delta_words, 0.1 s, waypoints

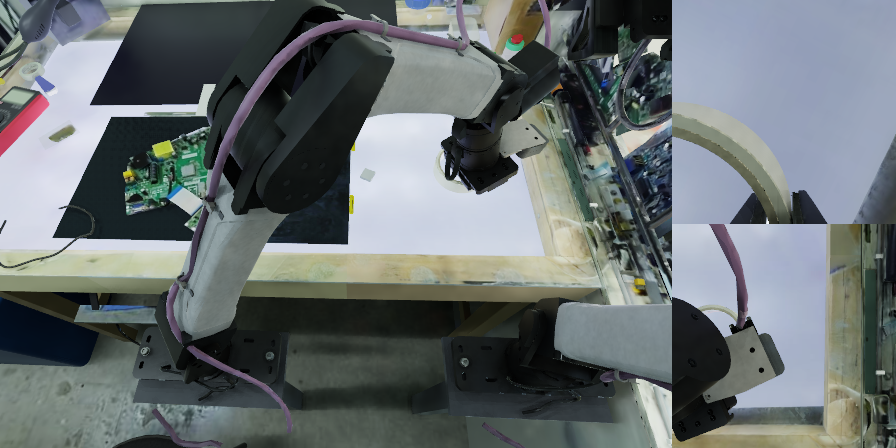R 292 249 341, 1 88 47, 100 0 -3, 90. L 217 497 353, 30 95 12, 39 -1 -92, 9. Camera 549, -3 87 49, 100 4 0

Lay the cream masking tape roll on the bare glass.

R right 0 L right 2 down 5 near 1 tipaway 0 close 9
